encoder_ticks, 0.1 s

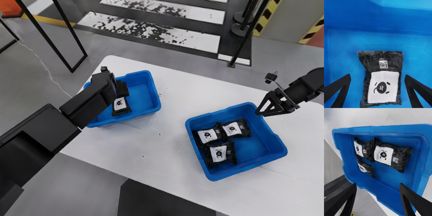R joints -39 64 65 -83 -106 11 72, 455 -335 143, -19 55 -81, 21 -79 -58, 67. L joints 31 -26 -48 79 46 55 -67, 588 239 50, 24 8 -97, 33 -94 0, 88. Torso joints 41. Base. Camera 217 24 600, 50 0 -87, 0 -100 0
1601,2779,2783,1105,844,2174,2865,67,2405,1756,1498,2946,2576,2669,1283,88,41,0,0,2048

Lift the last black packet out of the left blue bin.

1594,2788,2779,1091,841,2166,2869,68,2399,1761,1503,2936,2579,2663,1297,90,41,0,0,2048
